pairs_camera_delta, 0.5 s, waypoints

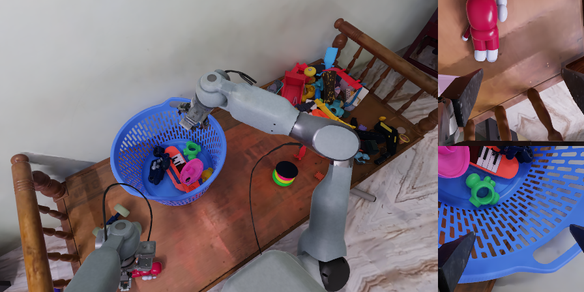R -121 -99 921, -35 21 91, -79 -58 -17, 91. L -319 462 800, -20 71 67, 14 70 -70, 75. Camera 1081, 0 -51 -86

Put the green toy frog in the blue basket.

R: position x=+0 y=+0 z=-5 rotation rx=+0.0 ry=-0.2 rz=-0.1 grip=+1 | L: position x=+0 y=+0 z=+0 grip=+1
